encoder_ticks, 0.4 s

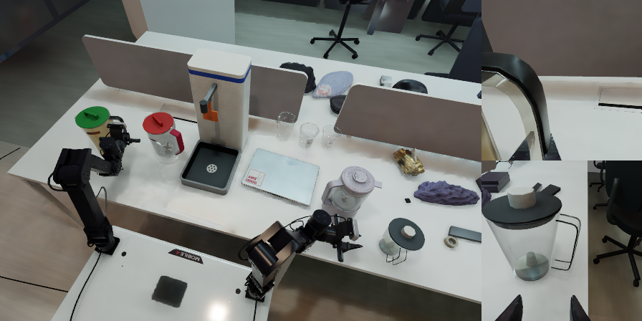R joints -37 84 27 44 44 11, 225 -613 142, 14 -97 -19, -99 -14 -1, 37. L joints 16 105 42 64 -3 9, 472 456 164, 94 34 -2, 34 -93 -15, 11. Camera -210 -290 1056, 58 15 -80, 27 -96 1
1624,3004,2354,2550,2553,2177,37,2235,3238,2523,2771,2017,2145,11

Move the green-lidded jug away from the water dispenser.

1605,3112,2419,2628,2627,2209,36,2235,3238,2524,2775,2012,2136,0
